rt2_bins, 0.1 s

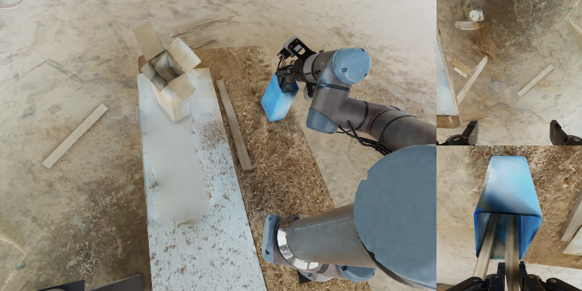R 577 -407 216, 69 0 -73, -6 100 -6, 19. L 378 432 433, 47 -1 -88, 0 100 -1, 87. Camera 73 -13 773, 41 -17 -89, -21 -97 9

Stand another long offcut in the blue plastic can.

0 128 128 128 128 128 128 254 128 128 128 128 128 128 0
